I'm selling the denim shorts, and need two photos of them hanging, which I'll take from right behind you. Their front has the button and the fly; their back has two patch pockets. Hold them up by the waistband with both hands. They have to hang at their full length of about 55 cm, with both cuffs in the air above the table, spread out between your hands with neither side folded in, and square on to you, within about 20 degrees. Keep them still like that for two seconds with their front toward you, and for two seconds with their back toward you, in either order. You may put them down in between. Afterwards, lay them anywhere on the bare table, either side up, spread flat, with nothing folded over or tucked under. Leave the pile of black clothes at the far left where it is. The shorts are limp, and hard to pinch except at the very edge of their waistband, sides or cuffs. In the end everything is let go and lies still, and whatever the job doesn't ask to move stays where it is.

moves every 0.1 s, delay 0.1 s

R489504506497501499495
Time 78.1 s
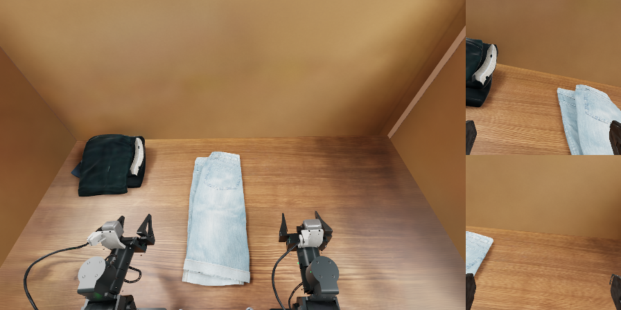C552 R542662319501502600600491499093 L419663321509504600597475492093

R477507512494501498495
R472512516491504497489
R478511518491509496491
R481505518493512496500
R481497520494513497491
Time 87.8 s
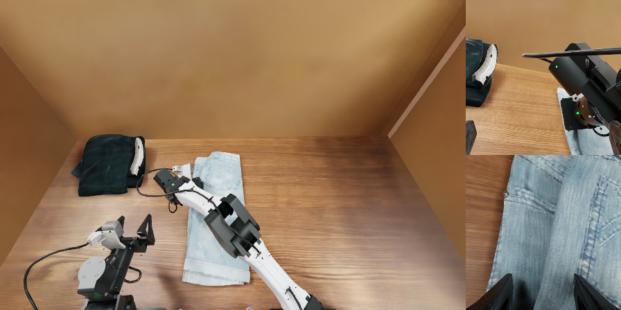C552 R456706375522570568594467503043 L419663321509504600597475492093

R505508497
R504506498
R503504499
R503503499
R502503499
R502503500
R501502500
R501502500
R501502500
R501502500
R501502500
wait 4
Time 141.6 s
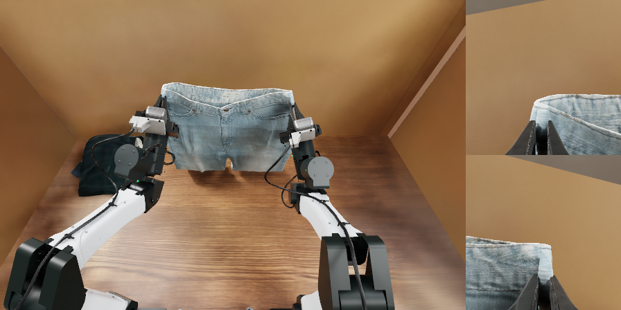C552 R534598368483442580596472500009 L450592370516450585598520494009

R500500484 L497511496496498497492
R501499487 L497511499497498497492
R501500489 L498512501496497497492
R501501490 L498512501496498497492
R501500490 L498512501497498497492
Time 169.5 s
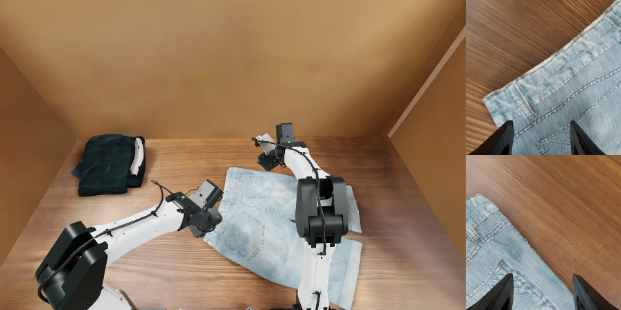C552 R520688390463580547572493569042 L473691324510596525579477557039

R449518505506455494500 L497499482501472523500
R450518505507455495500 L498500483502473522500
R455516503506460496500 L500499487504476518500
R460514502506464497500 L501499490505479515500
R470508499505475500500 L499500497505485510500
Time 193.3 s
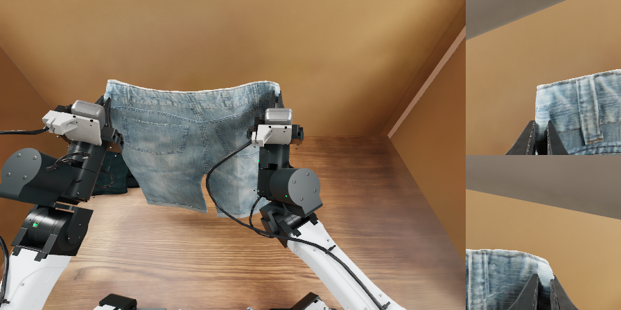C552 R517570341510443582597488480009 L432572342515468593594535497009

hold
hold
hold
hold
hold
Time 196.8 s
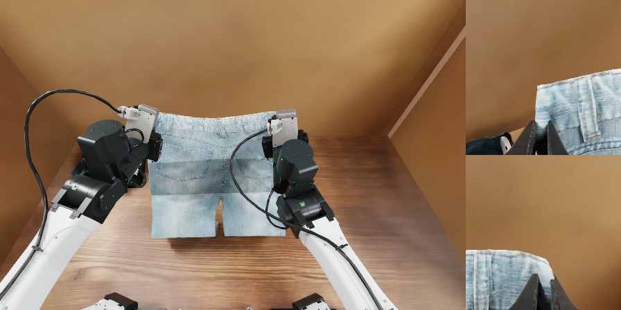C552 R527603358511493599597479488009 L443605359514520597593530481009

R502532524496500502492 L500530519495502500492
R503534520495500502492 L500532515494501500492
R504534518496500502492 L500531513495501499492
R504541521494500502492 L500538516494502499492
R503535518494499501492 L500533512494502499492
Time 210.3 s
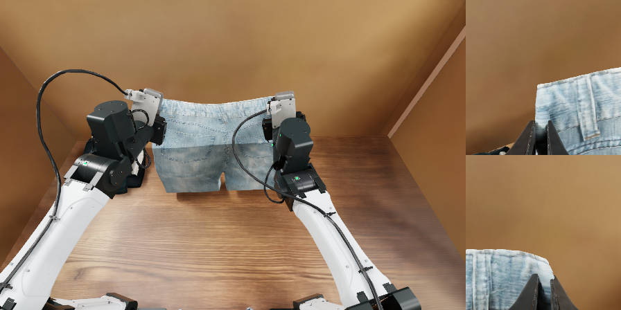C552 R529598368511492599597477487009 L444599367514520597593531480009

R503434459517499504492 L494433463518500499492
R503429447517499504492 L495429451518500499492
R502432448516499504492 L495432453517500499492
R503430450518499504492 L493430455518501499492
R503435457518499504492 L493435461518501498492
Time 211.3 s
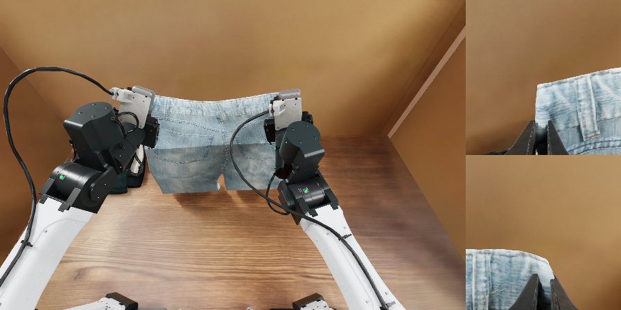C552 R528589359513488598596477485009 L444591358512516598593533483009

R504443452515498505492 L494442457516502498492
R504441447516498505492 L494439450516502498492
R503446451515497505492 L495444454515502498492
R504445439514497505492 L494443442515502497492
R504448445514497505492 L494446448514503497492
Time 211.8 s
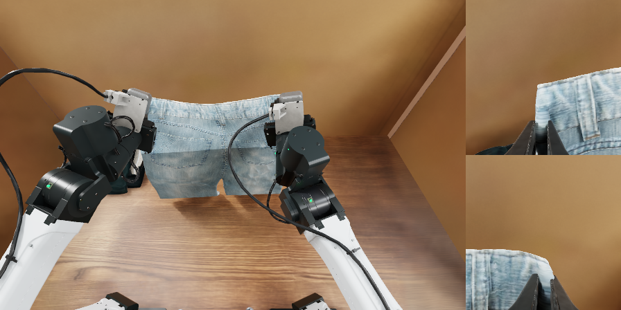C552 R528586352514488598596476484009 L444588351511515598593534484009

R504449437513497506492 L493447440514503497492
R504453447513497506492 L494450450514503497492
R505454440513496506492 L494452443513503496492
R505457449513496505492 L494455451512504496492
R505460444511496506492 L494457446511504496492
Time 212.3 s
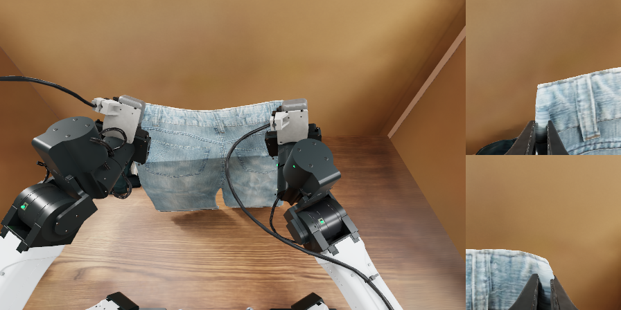C552 R527582341515486598595476482009 L443584341509514599592535486009

R505463444510495506492 L494459445511505495492
R505465443510495506492 L493461445510505495492
R505464447511494506492 L493461449511505494492
R506468458510494506492 L494464460510505494492
R506472463509494506492 L494468464509505494492
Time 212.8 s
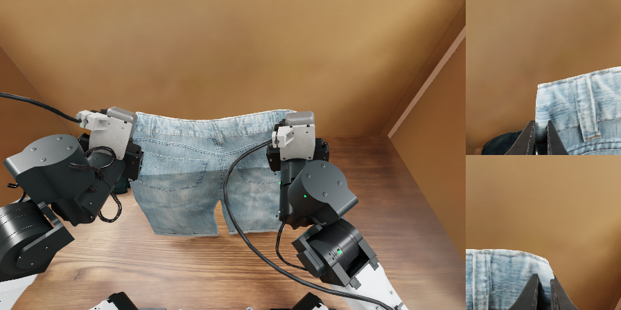C552 R527580330516486598595476481009 L443581330508514599592537487009

R504473465509494506492 L493470466508505494492
R504473464509494506492 L492470466509506493492
R505473465509493506492 L492470466509507493492
R506475467508493506492 L492471466508507493492
R506476468508493506492 L491473467508506494492
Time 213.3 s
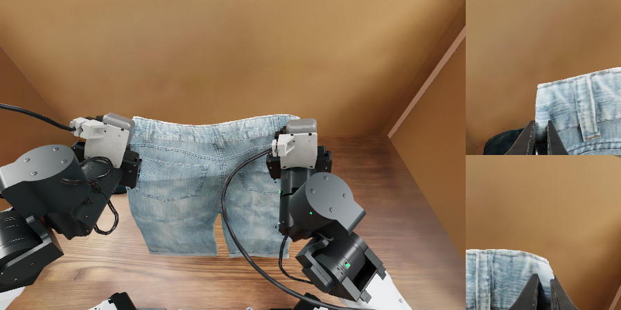C552 R526579325517486598595476480009 L444581325508513599592537488009

R507476468508493506492 L491473469507506494492
R507477471508493506492 L490474472507506494492
R509478475508494505492 L489474475507506494492
R511478477508494506492 L486474478508505494492
R511477478508494506492 L484474479508504494492
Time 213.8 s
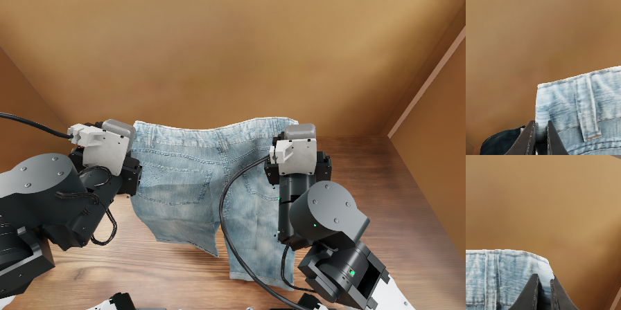C552 R525579323516486598595476481009 L445580322510514599592536485009

R511477478508494506492 L484474479508504494492
R511477478508494506492 L484474479508504494492
R510479480508495505492 L485476481507503495492
R508483485506496504492 L489481487505502496492
R504490492503498502492 L495490494503501498492
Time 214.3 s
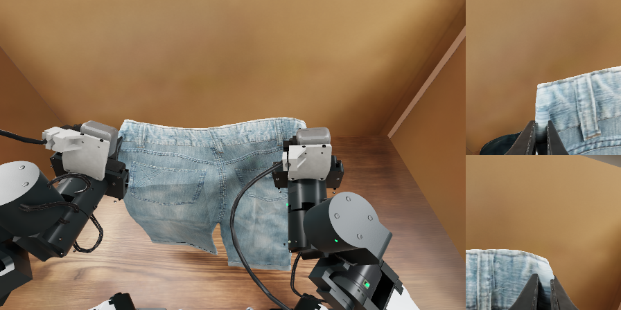C552 R527574318512481597597480485009 L442575317514508599593533484009

R503495497 L497495498
R503497499 L497497499
R503498499 L497498500
R503499499 L497498500
R503499500 L497499500
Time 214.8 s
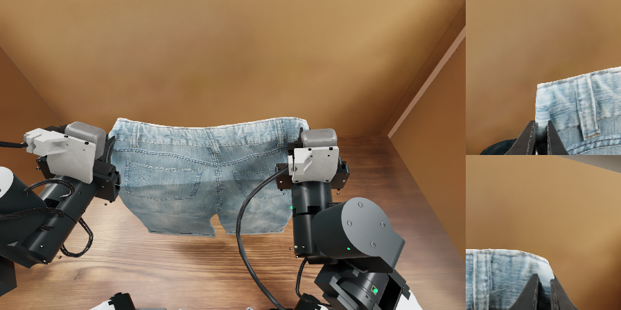C552 R526573317510480597597481486009 L441574316516506599593533483009

R503500500 L497499500
R503500500 L498499500
R503500500 L498500500
R503500500 L498500500
R502500500 L498500500
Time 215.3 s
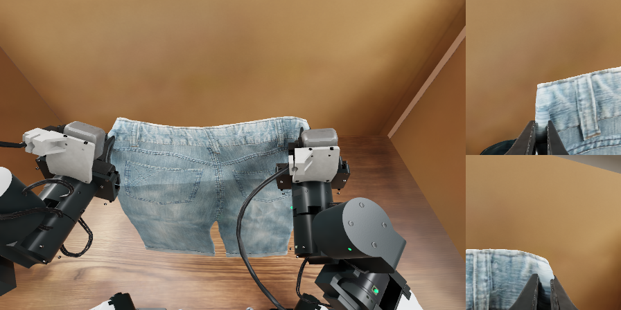C552 R526573317510480597597481486009 L441574316516506599593533483009

R502501500
R502500500
R502500500
hold
hold
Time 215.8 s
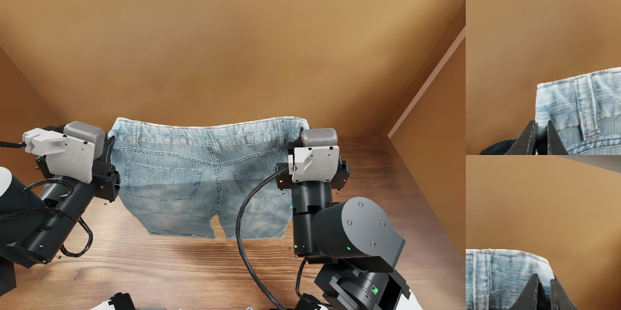C552 R526573317510480597597481486009 L441574316516506599593532483009

hold
hold
hold
hold
hold
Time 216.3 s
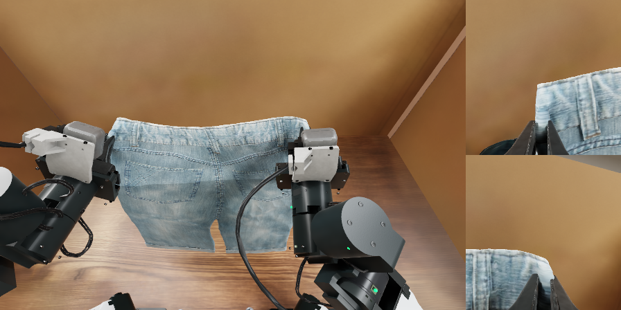C552 R526573317510480597597481486009 L441574316515506599593532484009

hold
hold
hold
hold
hold
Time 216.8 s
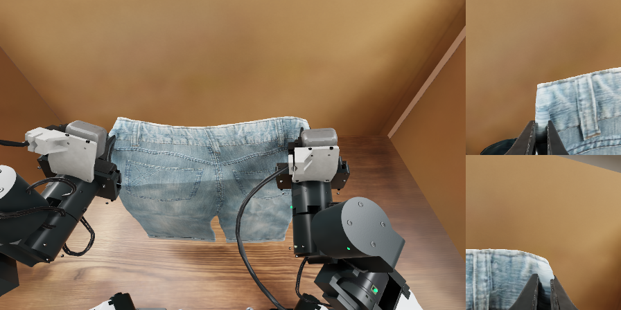C552 R526573317511480597597481485009 L441574317514506599593533484009

hold
hold
hold
hold
hold
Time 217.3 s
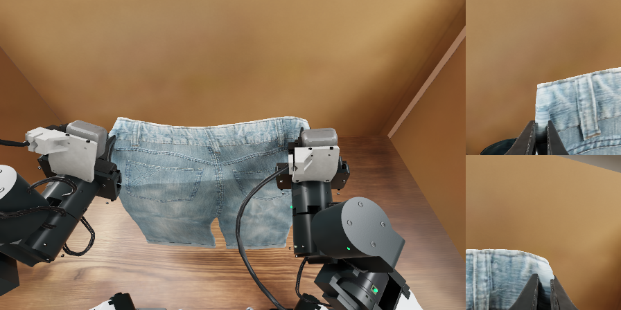C552 R526573317511480597597481485009 L441574317514506599593533484009

hold
hold
hold
hold
hold
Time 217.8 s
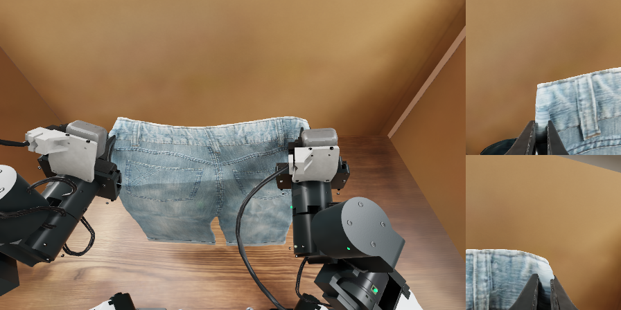C552 R526573317511480597597481485009 L441574317514506599593533484009

hold
hold
hold
hold
hold
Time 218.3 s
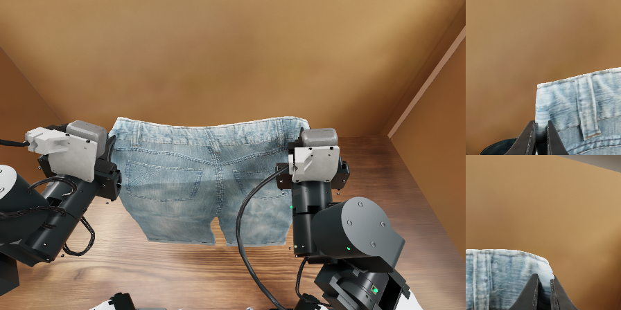C552 R526573317511480597597481485009 L441574317514506599593533484009

hold
R500514505503500500492 L500514505502501500492
R500527510505500500492 L500528511505501500492
R499534512503500498492 L502534511503501503492
R498528524502500497492 L501527520502501505492
R499519533504499498492 L500516531503501504492
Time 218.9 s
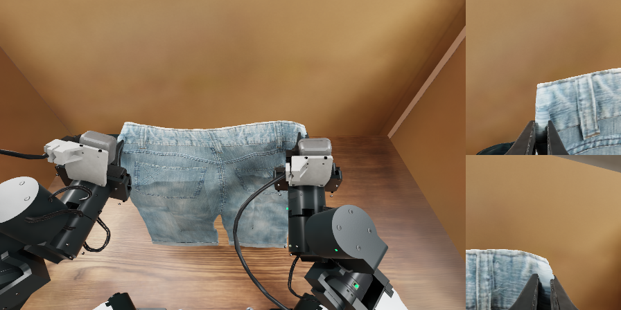C552 R527579321512475596597483483009 L442581321514500599594530487009

R497518542505498499492 L501515540504502504492
R497519534 L501515531502502505492
R497520535500499499492 L501515531501502505492
R498521540500499499492 L501516536500501504492
R499524549500500499492 L501518545500500504492
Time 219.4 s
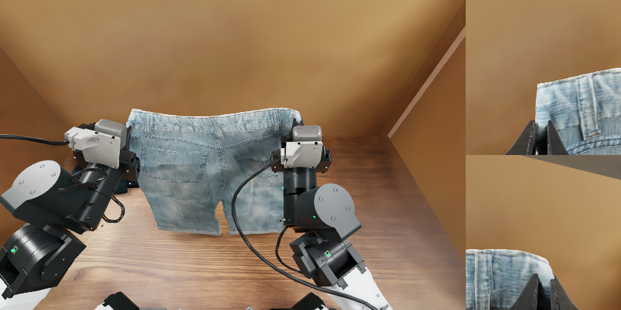C552 R527580334510466594597484483009 L441582334515492599594531488009

R500523539 L501517536499500503492
R500526538497499499492 L501522537497501503492
R499528540496499499492 L501525537496502503492
R499530545495500499492 L502528542495502503492
R499529539494500499492 L502528537495501503492
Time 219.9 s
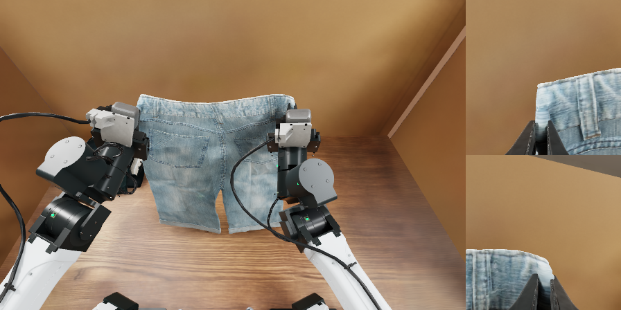C552 R528582348511462592597486482009 L442584349514489598594532490009

R499530535492499499492 L502528531494501502492
R500531530492499499492 L502528526493502502492
R499531528491499498492 L502528524492502502492
R500531526491500498492 L502527522492502502492
R500526522493500499492 L502523518493502501492
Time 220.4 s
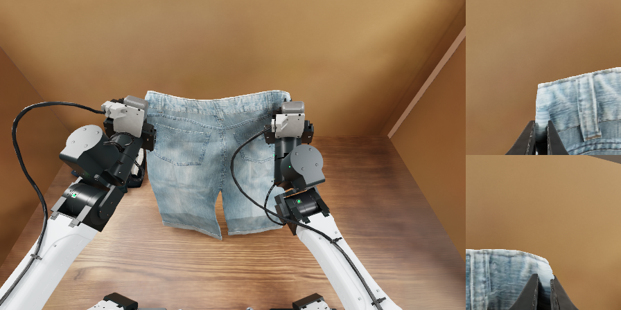C552 R527588358511467594597484483009 L442590358513493599594533490009

R501519517495499500492 L502516514495502501492
R501515514496499500492 L502512512496502500492
R501513514496499500492 L502511512497502500492
R501512514496499500492 L502510512497503500492
R501510512497499500492 L502507510498503500492
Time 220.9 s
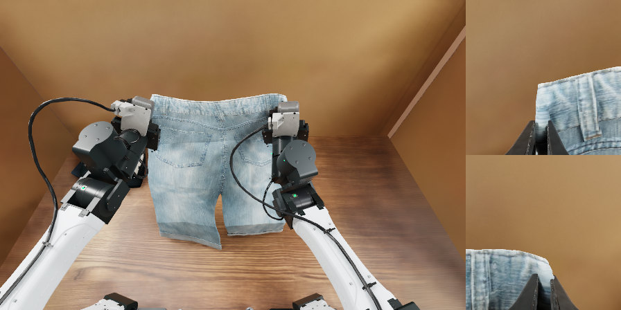C552 R527592362512471595597483483009 L442594362513497599594534489009

R502507509 L502505508498503500492
R502505507 L502502505499503499492
R502504506 L502501504
R502504506 L502501504
R502504505 L502501504
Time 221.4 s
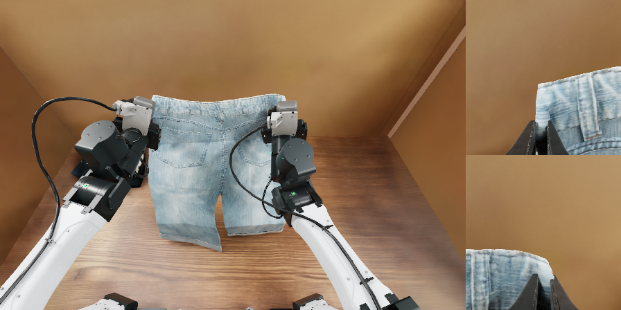C552 R527593363511471595597483483009 L442595363513498599594533488009

R502504504 L502501504
R501503503 L502500502
R500502502
hold
hold
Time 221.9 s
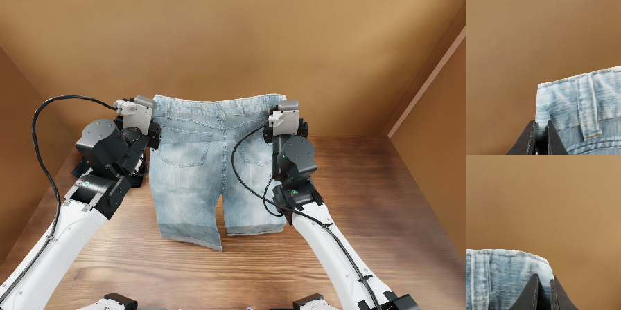C552 R528594364511472595597483484009 L442596364515499599593533486009

hold
R500499513501500500492 L500498513
R500496526502500500492 L500495526502500500492
R500499537 L500498537
R499501540502499499492 L501501540
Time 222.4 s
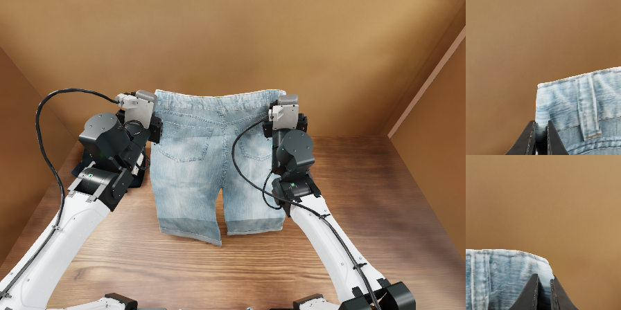C552 R528593371512472595597484483009 L443595371515497599594533486009

R500501532 L501501533501500501492
R500505532 L501505532
R500509533500499499492 L501509533500500500492
R500511532 L501512531
R499516532499500500492 L500515532498500501492
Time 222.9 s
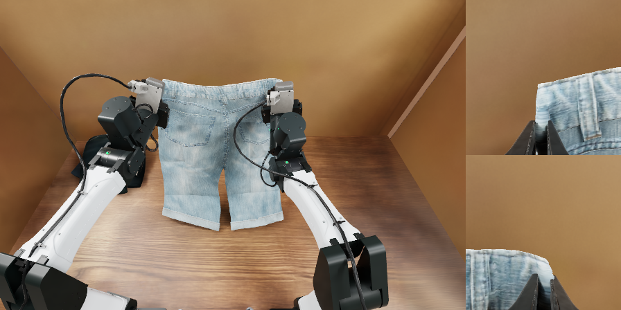C552 R529598387511473596597483484009 L444599387515499599593533486009

R499514531500500500492 L499514533
R501510527 L498510529500500500492
R501515526499500499492 L499517527
R502520527 L500521527498500500492
R502519524499500499492 L500521524
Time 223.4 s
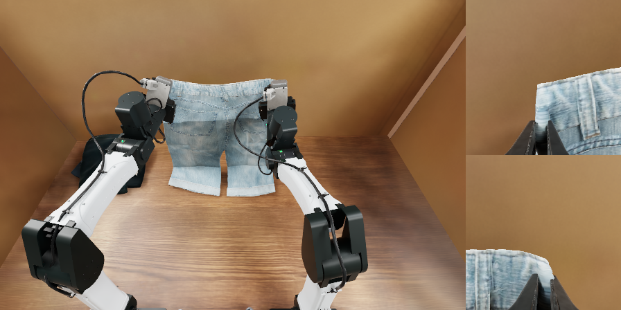C552 R529606400510476596598484485009 L444607399515501599593532485009

R502525524498500499492 L499526524497500500492
R502527523498500499492 L499529524497500500492
R502523520498501499492 L499524521
R502526517 L499527519497499501492
R503531515497501498492 L500532516496500501492
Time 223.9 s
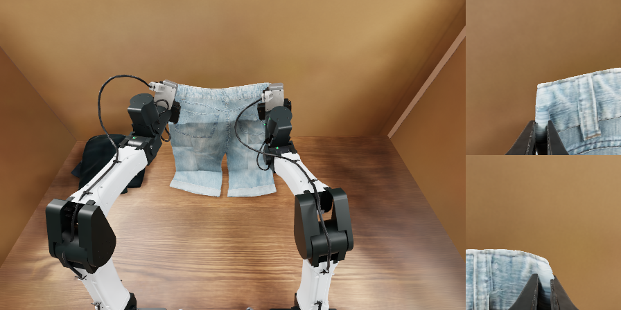C552 R529614409510478597598484486009 L444615408515503599594532485009

R503537515495501498492 L501538515495500501492
R503539515493501498492 L500541514493500501492
R502538512493501497492 L500539511492500501492
R502541512492501497492 L500542511491499501492
R502544512491501497492 L500546511491499501492
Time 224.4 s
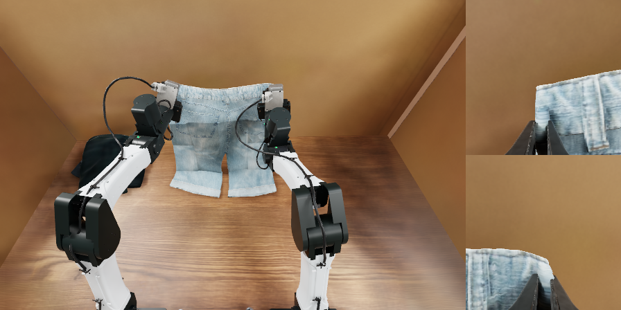C552 R530616411510475596598486486009 L445617411515501599594532485009

R502547513490501497492 L500548511490499501492
R502549513490501497492 L500551511489500501492
R502551513490501496492 L500552510489500501492
R502553513489501496492 L500555511488500501492
R502555513488501496492 L500558511488500501492
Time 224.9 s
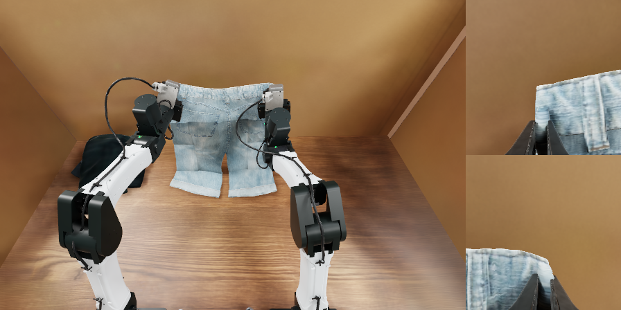C552 R530617413510474596598487486009 L445617413516500599594531485009

R501556513488502496492 L500558511487499501492
R501555512488502496492 L500558509487499501492
R501555511487502496492 L500557508487499501492
R501555510487502496492 L500558508487499501492
R502555510487502496492 L500558508486499501492
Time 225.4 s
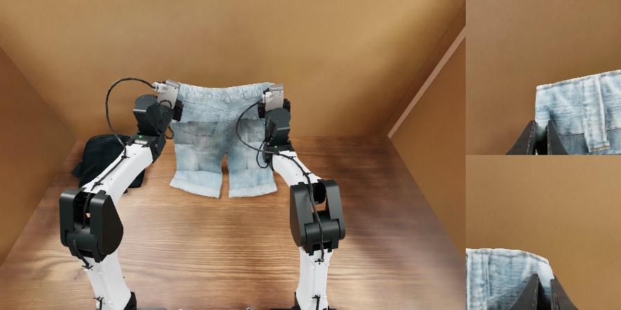C552 R530617413510473596598487486009 L445617413516499599594531485009

R501555510487502496492 L500558508486499502492
R501555510487502496492 L501554507487499501492
R501553510488502496492 L501554506487499501492
R501550509488501496492 L500553506487499501492
R501549508488501496492 L500553506487499501492
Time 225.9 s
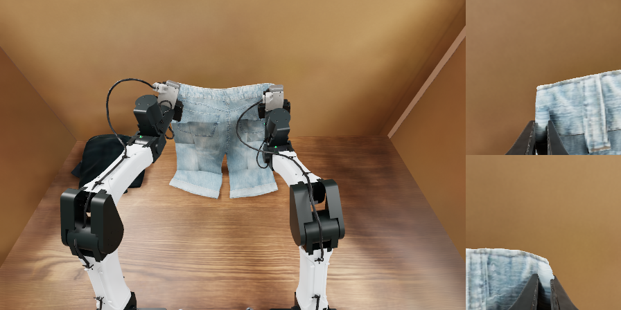C552 R531618413511473596598487486009 L445618414516499599594531485009

R500549508488501496492 L500553506487499501492
R500549508488501496492 L500553506487499501492
R500549508488501496492 L500553506487499501492
R500548508488501495492 L500553506487499501492
R500548508488501496492 L500553506487499501492
R500548508488501496492 L500553506487499501492
R500548508488501496492 L500553506487499501492
R500548508488501496492 L500553506487499501492
R500548508488501496492 L500553506487499501492
R500548508488501496492 L500553506487499501492
R500500500500500500492 L500500500500500500492
hold
R500503501 L500504500
R499504501 L499506501
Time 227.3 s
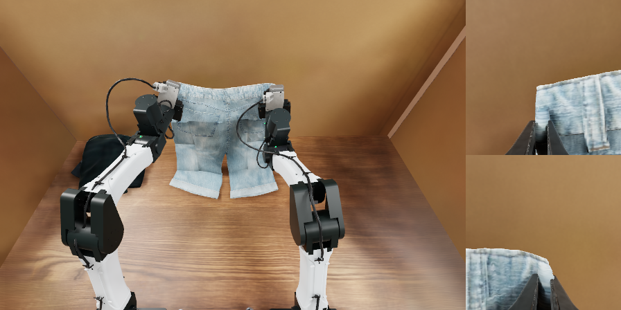C552 R531618414511473596598487485009 L445618414517498599594531484009

R499504501 L499506501
R499504501 L499506501
R499504501 L499506501
R499504501 L499506501
R499494496498500498492 L499499496497499501492
R498484491498501496492 L500491492497498501492
R498471480498501496492 L500478481497498501492
R498458469499501496492 L500466471498497501492
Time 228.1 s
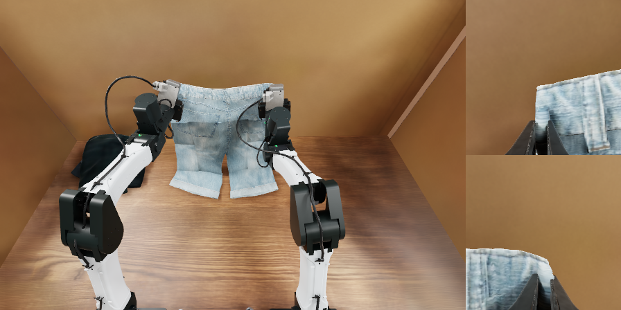C552 R531618413510478597598486486009 L445618413517504598593531483009

R499458457501501496492 L501464460
R500457447504501498492 L501463453503497500492
R499459452506501499492 L500467457504498500492
R500461450507501499492 L499469456505498499492
R500463445507501499492 L500474452505498499492
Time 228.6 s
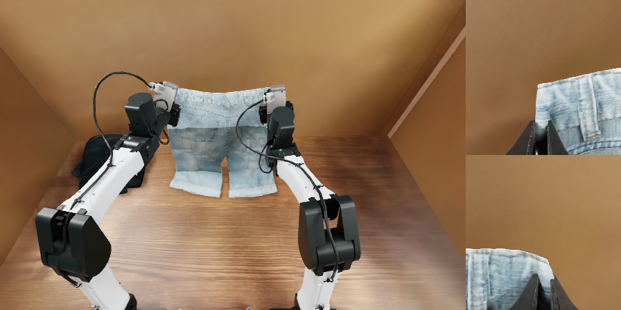C552 R531616402510486598598483487009 L445615400516511598593532481009

R499463446507501499492 L500474453505498499492
R500461445508501499492 L499471451506498499492
R501461442508501499492 L499471449506498500492
R500461445508501499492 L498471452506498500492
R500458443509500499492 L498468451507498499492
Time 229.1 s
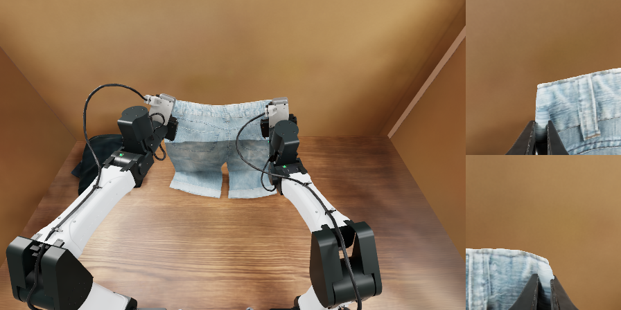C552 R530616386510490599597481488009 L445615384515515598593531481009

R500460441509500500492 L498470448507498499492
R500463445509500500492 L499473452507499499492
R501463445509501500492 L498472452507498499492
R501467443508501500492 L498476450506498499492
R502469447508501500492 L498478453505498499492
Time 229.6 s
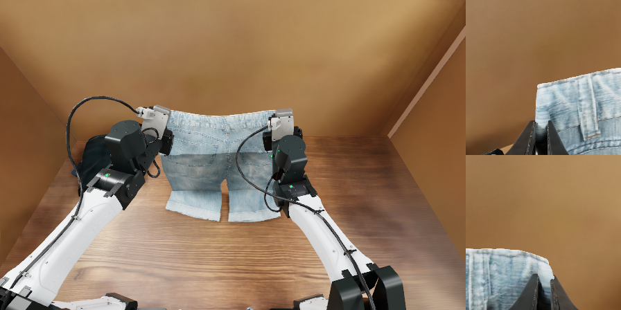C552 R530614370511492599597481488009 L445614368515517597593532480009

R502467446509501500492 L497476453506498499492
R502469444508500500492 L498478451505499499492
R502472448508500500492 L498481455505499499492
R502471447508500501492 L498480454506499498492
R502475446507500501492 L498482452505499498492
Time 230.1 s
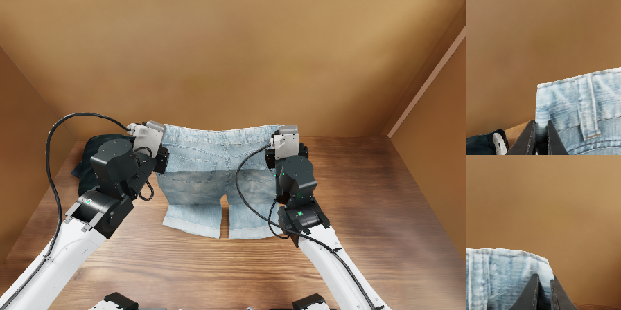C552 R530612354511493599597480488009 L445612352515518597593531480009

R502477450507500501492 L498484455505499499492
R502475452508500501492 L498482458506499498492
R502478456507500501492 L498485461505499498492
R502480459506500501492 L498488464504499498492
R502480464507500501492 L499487469504500498492
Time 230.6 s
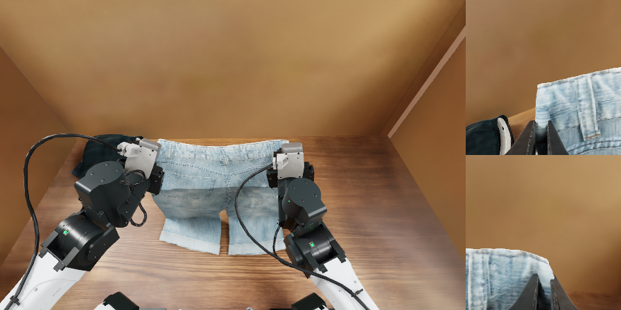C552 R529612339512495599597479487009 L445611337513520597593532481009

R502480472507499501492 L498487477505500498492
R502482475507499502492 L499488480505501498492
R502483476507499502492 L499489481504501498492
R501483476507498502492 L498489481504501498492
R502482477507498502492 L499488482505501498492
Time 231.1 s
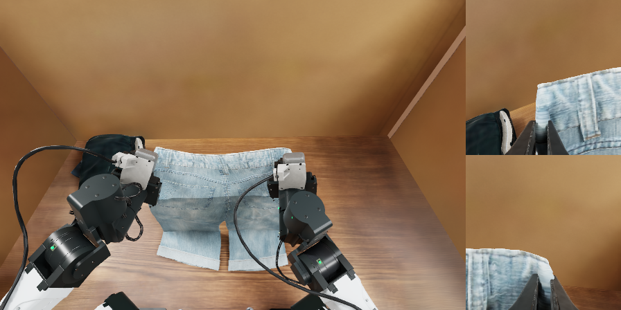C552 R529611333513496599597478487009 L444611332512521597593532481009

R502482478507498502492 L499488483505501498492
R502483478506498502492 L499489483504501498492
R501484479506498502492 L499490483504501498492
R502483482507498502492 L499488486505501497492
R502483485507498502492 L498487489505502497492
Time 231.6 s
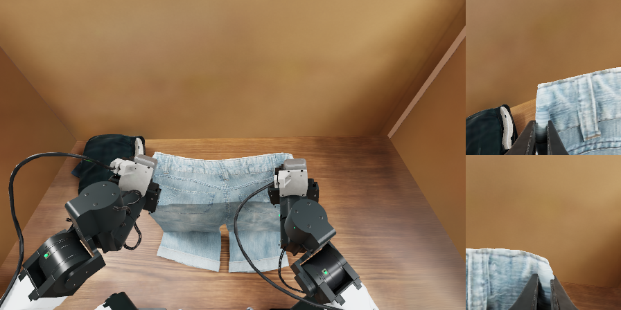C552 R529611329513496599597478486009 L444611328511521597593532482009

R501484487507498502492 L499489491504502497492
R501484488507498502492 L499489492504502498492
R501484488507498503492 L499488492505502497492
R501484488507497503492 L499488492505502497492
R501486490506498502492 L499489493504502498492
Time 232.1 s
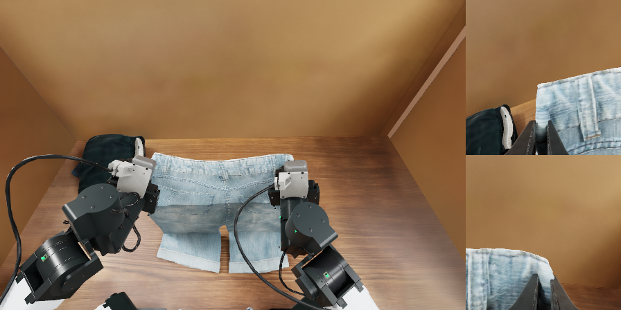C552 R529609328512494599597479487009 L444610327512520597593531482009

R501490494504499501492 L500494496
R501495497 L500497499
R501497499
R501498499
hold
